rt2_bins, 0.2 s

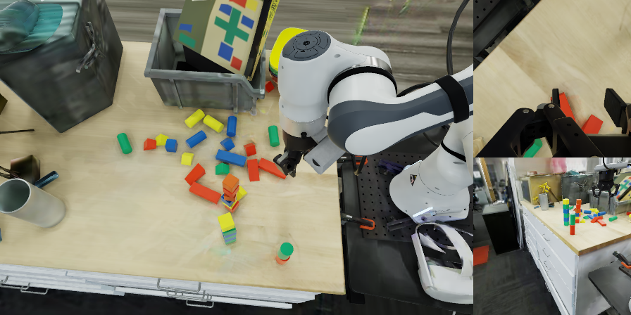R 383 36 158, -15 10 -98, 71 70 -4, 51. Camera 508 364 824, 4 -45 -89, -100 -8 0

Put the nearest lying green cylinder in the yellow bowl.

0 134 110 122 124 124 110 107
